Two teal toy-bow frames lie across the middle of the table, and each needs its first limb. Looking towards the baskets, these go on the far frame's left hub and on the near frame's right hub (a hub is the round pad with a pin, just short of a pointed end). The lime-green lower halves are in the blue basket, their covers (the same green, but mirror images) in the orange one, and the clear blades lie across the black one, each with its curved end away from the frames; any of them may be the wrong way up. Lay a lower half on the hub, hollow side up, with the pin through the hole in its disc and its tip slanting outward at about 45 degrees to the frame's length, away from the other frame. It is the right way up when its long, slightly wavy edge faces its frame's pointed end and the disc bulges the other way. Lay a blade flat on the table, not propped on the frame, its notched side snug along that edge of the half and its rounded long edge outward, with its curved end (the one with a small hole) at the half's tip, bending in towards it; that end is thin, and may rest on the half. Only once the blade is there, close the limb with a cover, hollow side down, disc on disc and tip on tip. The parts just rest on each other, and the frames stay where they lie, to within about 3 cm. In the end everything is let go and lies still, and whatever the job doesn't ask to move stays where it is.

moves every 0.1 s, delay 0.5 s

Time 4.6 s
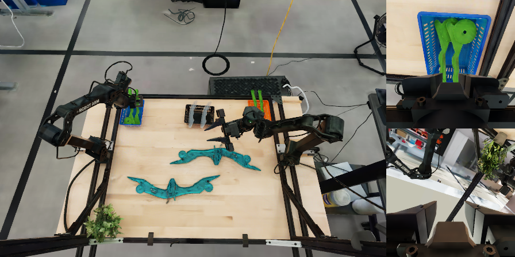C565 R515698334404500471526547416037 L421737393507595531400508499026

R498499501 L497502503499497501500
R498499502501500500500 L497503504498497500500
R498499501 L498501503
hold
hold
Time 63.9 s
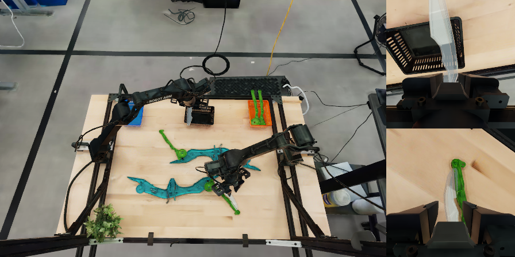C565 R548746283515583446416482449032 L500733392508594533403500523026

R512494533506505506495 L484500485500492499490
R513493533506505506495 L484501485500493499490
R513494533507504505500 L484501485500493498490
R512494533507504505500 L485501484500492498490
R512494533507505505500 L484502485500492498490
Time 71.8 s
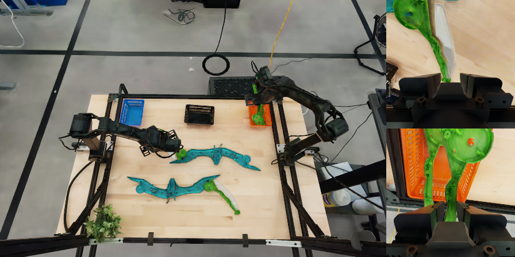C565 R587732394496596527401500485015 L463746346499590544411519459032

hold
R490493495503502506490 L507492502496501494500
R478487488506503513490 L514484504492501488500
R472483484508504517490 L519479505491502485500
R470483484507504519490 L518480505491502485500
R482490490504502512490 L512487503495501490500
R482489490504502512490 L511487503496502490500
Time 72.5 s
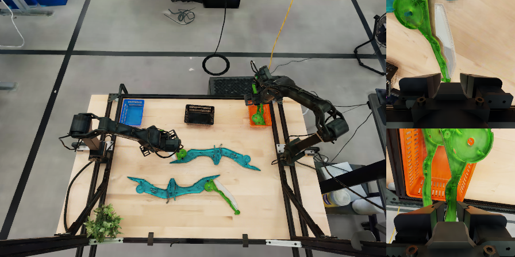C565 R586731393495596529401499486015 L464746346501590543411520459032

R476485486504501515490 L515483504495503487500
R482489490503501511490 L512487504496502490500
R482489490502501513490 L512487503496503489500
R476487486502501517490 L515484503496504486500
R470484483501500520490 L519479505496504483504
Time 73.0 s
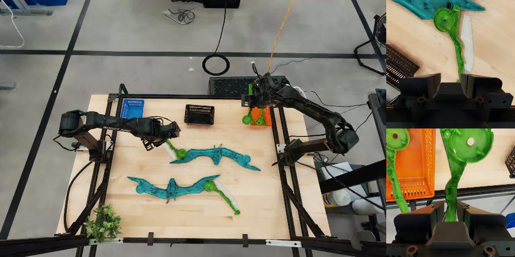C565 R574724387474588539404476490015 L471738348521593531416534458032

R470485483501499520490 L518480505497505483500
R471486483500498520490 L518481506498505483500
R470487482499498520490 L518481506499506482500
R471488482498497520490 L518482505499506483500
R471488482497496520490 L518483505500506483500
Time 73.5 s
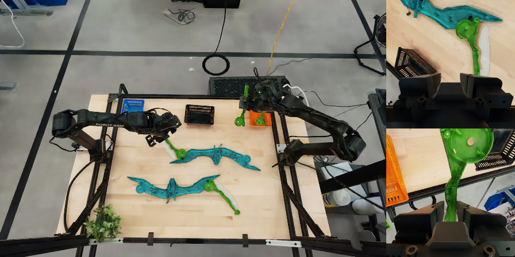C565 R561717380452576544414450491015 L479730350545587521423549459033

R472489483496495520490 L518484505501507483500
R471489483496494520490 L517485505503507483500
R471492483495494519490 L517486505504506483500
R472493482495493518490 L517486504504506483500
R472493482494492517490 L517487505505506484500
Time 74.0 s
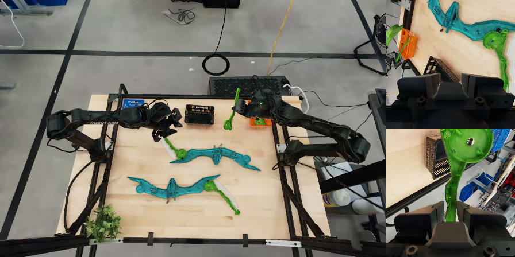C565 R547711372428555541436424489015 L489721353570570513438569463035

R472494483493491517490 L517487505506506484500
R474494484493491516490 L516489505507506485500
R477495485494492514490 L516488506507506484500
R480496487495493511490 L515488505508506485500
R483496489496493510490 L514491504508505486500
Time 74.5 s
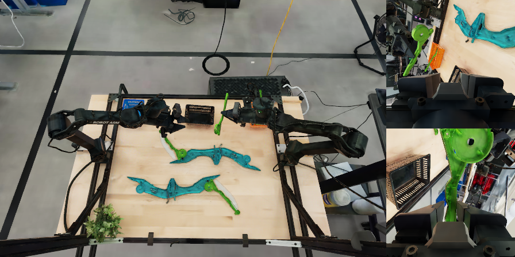C565 R532708363409532528465407491015 L498714356589546508458587474035

R490498494497496506490 L509494503505503491500
R492498495498497504490 L508495502504503493500
R492498495497496504490 L508494503505503493500
R493498496498496504490 L507494502505503493500
R494498496498497504490 L506495501505502494500
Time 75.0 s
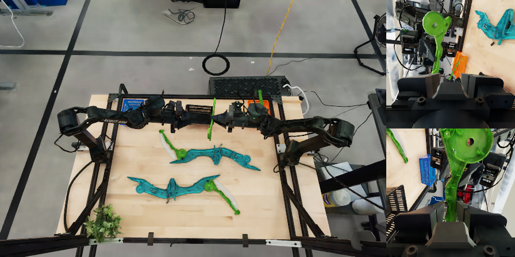C565 R521706357402512514487401497015 L506709359598520503480597488035

R494499496499498503490 L506497502504501495500
R495499497499498503490 L505497502503501496500
R496499498 L504497501502502496500
R496499498499498502490 L504497501503501496500
R496498498499498502490 L504497501503501496500
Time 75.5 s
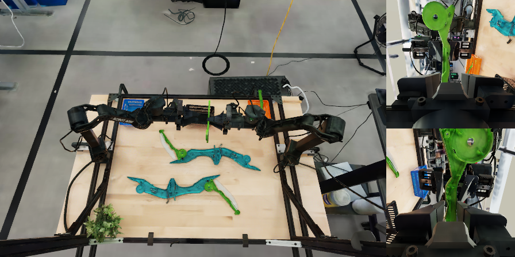C565 R517705354400506508494400501015 L510707360600509499491600496035

R496499498498498502490 L504497500503501497500
R497499498 L503498500502501498500
hold
hold
hold
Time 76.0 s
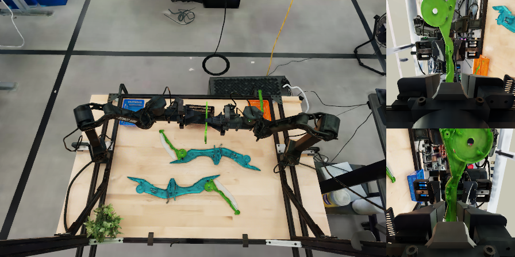C565 R515704353400502505498400503015 L512705360600501498499600501035

hold
hold
L504500501500500498505
L508499499501500496505
L508499500500499495500
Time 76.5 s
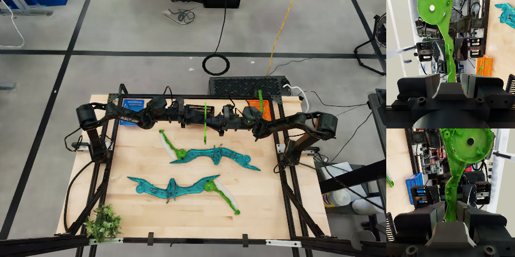C565 R514704353400501504499400504015 L513705361600500497501600503035

L505500500500499497500
L504500500
L504500500
L505499500
L505500500
L504499500
L503500500
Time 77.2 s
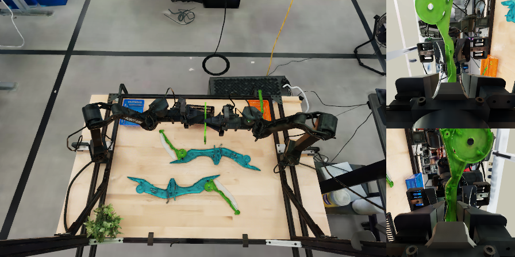C565 R514704353400501504499400504015 L516704361600494498506600503039

L502500500500500500461
L501500500500500500461
L500500500500500500473
L500499500500500500484
L500499500500500500484
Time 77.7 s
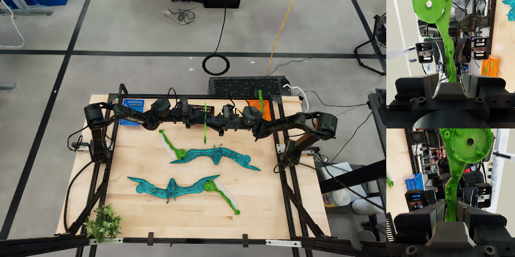C565 R514704353400501504499400504015 L518704360600494497506600504039

L500499501500500499484
hold
hold
hold
hold
R501500500500500500518
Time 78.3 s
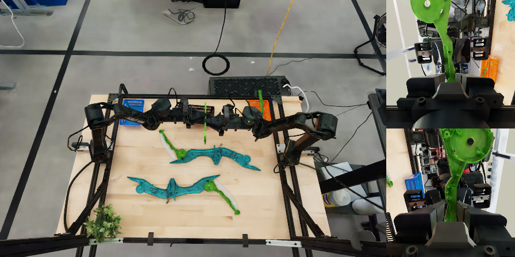C565 R514704353400500504500400504015 L518705360600495498505600503017

R500500500500500500518
R500500500500500500515
hold
hold
hold
hold
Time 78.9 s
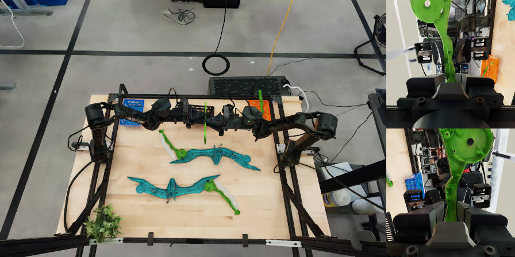C565 R514704353400501504499400504030 L518704361600494498506600503017

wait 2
R514500500 L489504499498499504490
R528501500501500499500 L478506499496498507490
R534503507504505495500 L479511500493497511490
R532505513506509492500 L484512500491497513490
R530507519508512489500 L487513499491497515490
R528507521508513487500 L487514498491496515490
R527506522509512485500 L486514499491496515490
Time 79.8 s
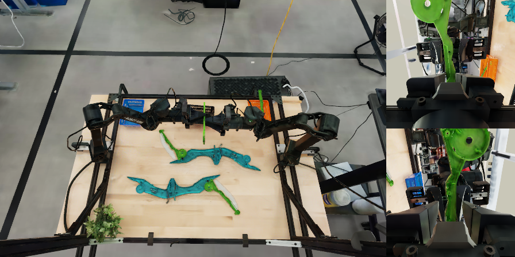C565 R520704353400501504499400504032 L514705360600499499501600501017

R528506522508512484500 L486513499492496515490
R528506522508511484500 L486513499492496515490
R528507522508510484500 L486514498492496516490
R529508522507509483500 L486514498493496516490
R529508523507509482500 L486514498493495515490
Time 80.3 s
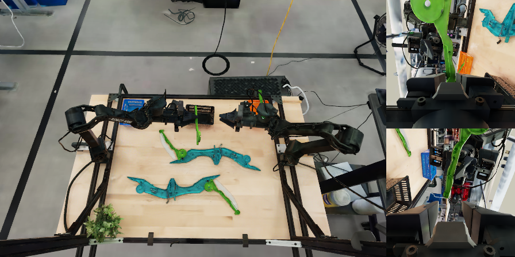C565 R535707361404518523480402493032 L506712360597523503478596486017

R529509522506508481500 L486515499493495515490
R529509522505507481500 L486516499494496516490
R529510522504506481500 L486516498494496516490
R529512522504506481500 L486516499495495516490
R529513522502505481500 L486518499495495516490
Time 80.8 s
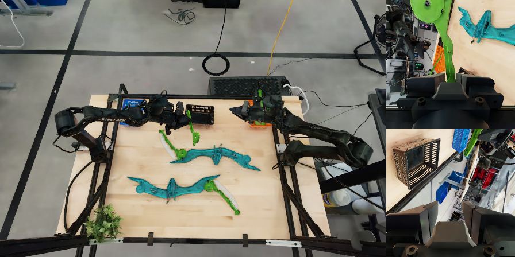C565 R550711373420543543448416486032 L498719359586551506452583471017

R529514521501504480500 L485518499495496517490
R529514521500503480500 L485519498495496517490
R528515521500502481500 L486519498495496516490
R528516520499502481500 L485521499495496516490
R527517519498501481500 L485520499496496517490
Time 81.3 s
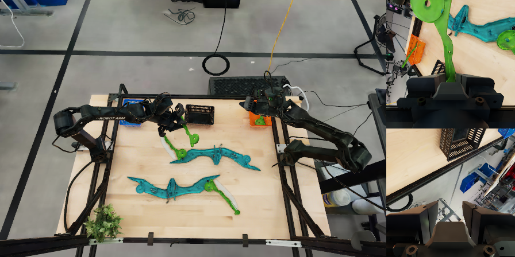C565 R563716383440561552424436488032 L492726358570572506436566460017

R527516520497500482500 L485521498497496517490
R527516520496499483500 L486520498497496516490
R524515517495499484500 L488518498497497514490
R522514515495499486500 L489516500498497513490
R512507509497499492500 L493509500499499508490
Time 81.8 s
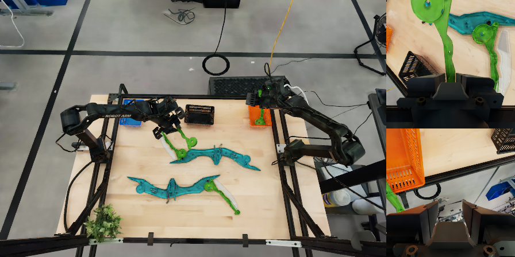C565 R579724393467579551406467491032 L483737357543590503422539451017

R510506507498499494500 L494508499499499507490
R511506508497499493500 L494509500499499507490
R509505506497500494500 L495507499499499505490
R507505505498499495500 L496506499499499505490
R507506505498499496500 L495506500499499505490
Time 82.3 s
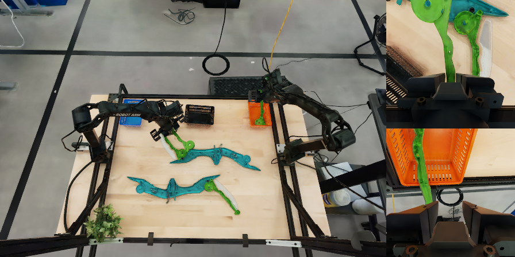C565 R588730400484588545401487490032 L478744356523597501418520446017

R507504505498500496500 L496505499500499505490
R506503505498499497500 L497504500500499504490
R505503504499499497500 L497504500500500504490
R505503503499499497500 L497504500500500503490
R503502501 L498503500500500502490
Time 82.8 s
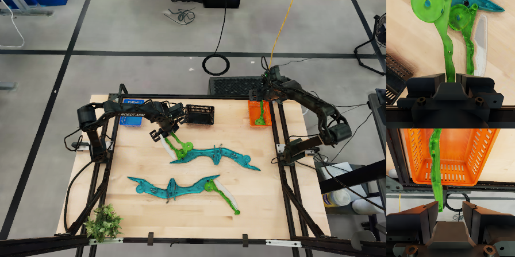C565 R592732403491591541401495489032 L475747356515599500417512445017

R503501502499500498500 L498503500500499502490
R503502503 L497504500499499503490
R504503503498499498500 L497503500499499503490
R503502502 L499502500
hold
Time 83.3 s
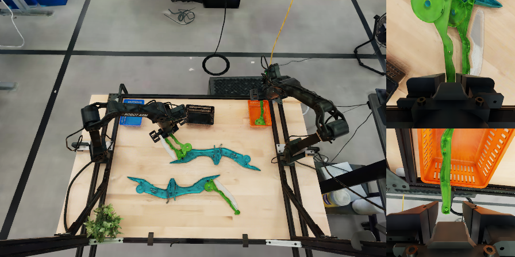C565 R595734405495592539401499488032 L474749356509600500417508444017

hold
hold
hold
hold
R500509504501500502500 L493500496499502501490
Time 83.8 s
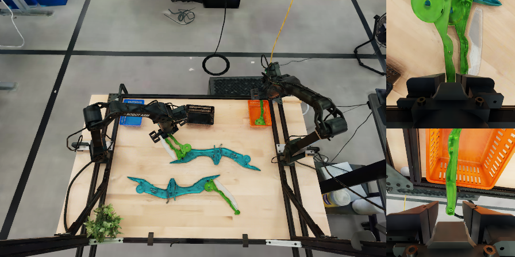C565 R596734406497593537401502487032 L473750356506600499418504443017

R499518509501499504500 L486499491498504501490
R499518509 L484503490499503501490
R499514507 L488506492
R499509504 L493508496
R500507502 L498508498
R500504501 L499508499
R500503501 L499507499
R500501501500500500468 L500505500
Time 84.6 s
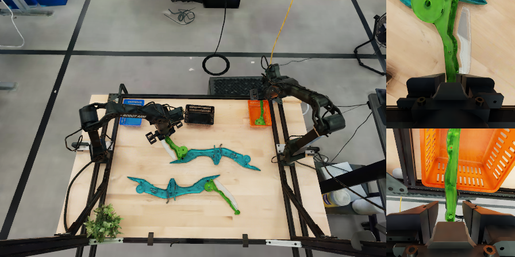C565 R596741409493592538401498487032 L468752353505600498416503446017

R499501500500500500468 L500503500
R500500500500500500480 L499502500500500501514
R500500500499500500483 L499501500499500501512
R501500500500500500483 L500500500500500500510
R500500500500500500483
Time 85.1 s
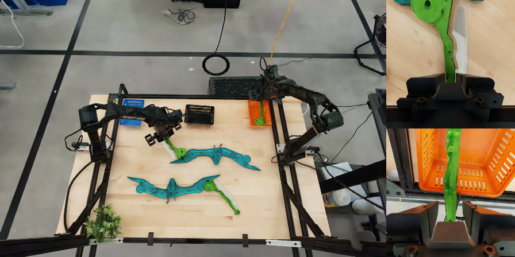C565 R596743409493592538401498487020 L468754352505600498416503446017

hold
hold
hold
hold
R500483500 L499489500
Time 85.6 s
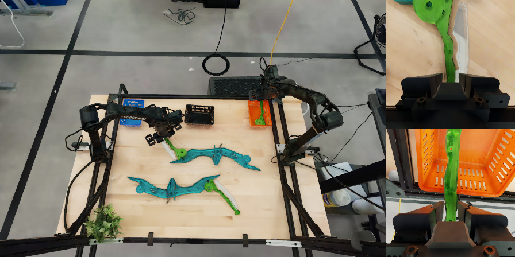C565 R596743409493592538401498487017 L467755352505600498416503446027

R500466500 L498477500
R498457499 L498471501
R496458496 L498473500
R496472497 L499484500
R497486498 L500494500
R497496499
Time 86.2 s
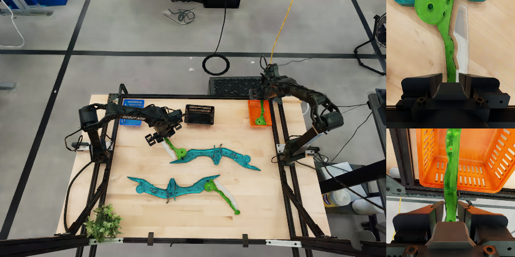C565 R596737409493593537401498487017 L468751352505600498416503446027

R498496499
R498495499
R498495498
R499496499
hold
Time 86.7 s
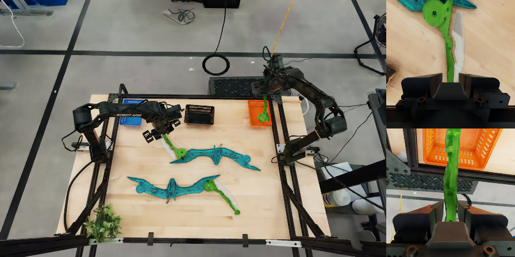C565 R594725408493592537401498486017 L467744353505600498416503446027

hold
hold
hold
R488495494504502505490 L506493500502502494500
R477489488508504510490 L513486500504503488500
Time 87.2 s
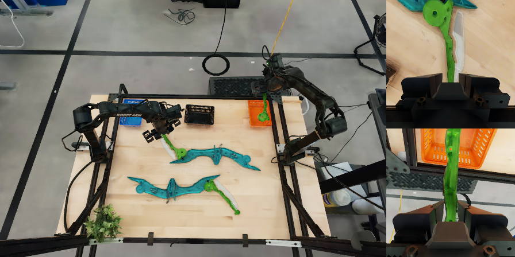C565 R593723408493593537401498486017 L467744352505600498416503446027

R470487484510504514490 L516482499505504485500
R470486483510504515490 L516482500505504485500
R482492490506502509490 L510489500503502491500
R480491490505502510490 L510489500503502491500
R475488487506502514490 L513485499505503488500
R481490489505501511490 L510489500504503491500
R481491489504501512490 L511488500503503491505
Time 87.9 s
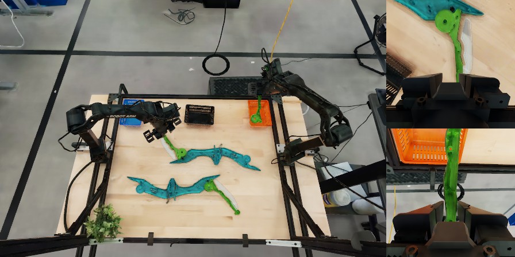C565 R582718402480584550402482491017 L473737352524597504416523451027

R475489486505501515490 L514484500505503488505
R480492489503500511490 L510488500504502491500
R481492490502500512490 L510489500504502491500
R476491486503500515490 L513486500505503488500
R469490482503499520490 L517482500506504484500
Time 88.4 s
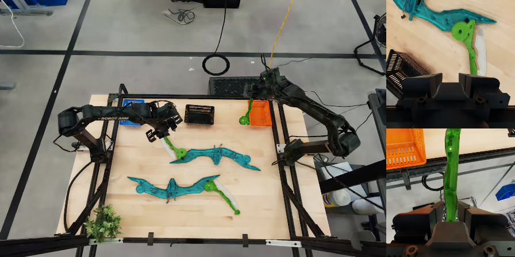C565 R574714397469576557406468491017 L477733353537593507418536455029

R469490482502499521490 L517482500506504484500
R470492483501498520490 L516484499506504485500
R470492483500498520490 L516484499506504485500
R471493483499497520490 L516485499506503485500
R471495483498496520490 L516485500506503485500
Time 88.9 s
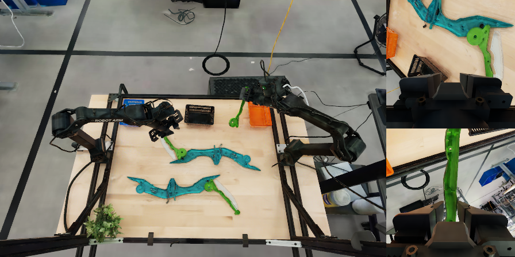C565 R561710390450562561418444490017 L485726352556582512426556463031

R471496483497495520490 L516486499507503485500
R471496483496495519490 L516486499507503485500
R472498483495494519490 L516487500507503485505
R473498483495494519490 L516488500506503485505
R475499484495494517490 L516489499506503485500
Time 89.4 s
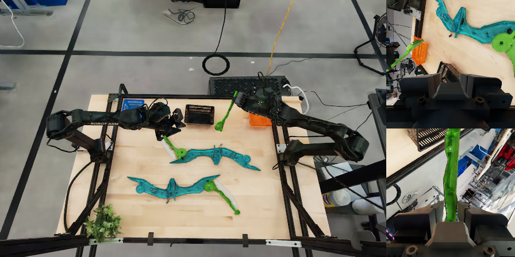C565 R546706382431541559442420487017 L493718352576563515442577474031

R477498486495494515490 L516488499506503485500
R487499492497496509490 L510493499504501491500
R489500492497496507490 L509494499504501492500
R488499492497496508490 L510494499505501491500
R491500494498497506490 L508494499504501492500
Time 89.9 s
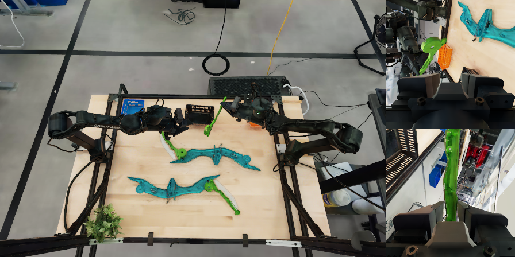C565 R532705374416520550472405490017 L501712352591539517464592485036

R492499495498497505490 L507494500503501493500
R491500495498497505490 L508495500503502493500
R492500496498497505490 L507495501503501493500
R494499496498498504490 L505496500502501494500
R495499497498498503490 L505496499502500495500
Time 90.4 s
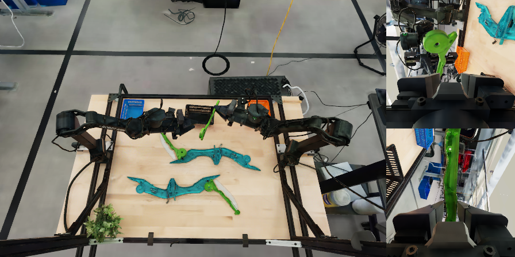C565 R525704371411509544487401494017 L507708351596521516480598493036

R495499497499498503490 L505497499502500495500
R496499498499499503490 L504497499502501497500
R496499497499499503490 L503497501501501497500
R496499498499498503490 L504497500502500496500
R496499497499498503490 L504497500502500496500
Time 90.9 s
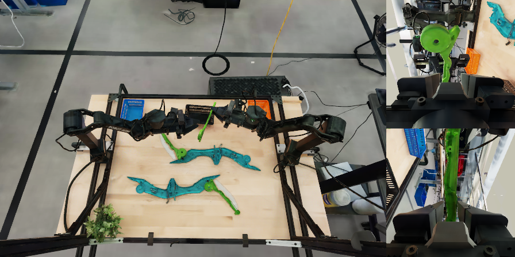C565 R522705369408505540493400497017 L510706352598511515490599497036

R498499499 L503498500
hold
hold
hold
hold
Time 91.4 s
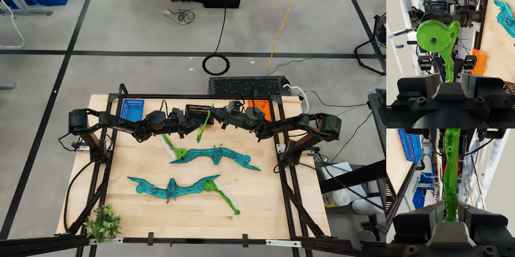C565 R520705368407501538498400499017 L512705351599504515496600500036

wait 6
L505499502499499498500
L509499502499499497500
L510499501499499497500
L508499501499499497500
L505501501
L504501501
L504501501
